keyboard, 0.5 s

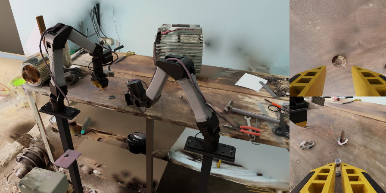R -81 689 1135, -29 36 89, 95 -2 32, 7. L -276 705 1269, 1 100 3, 74 1 -67, 40. Camera 735, 0 52 85, 100 1 0

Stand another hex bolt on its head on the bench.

R> f10 s1 q1 x7 L> x1
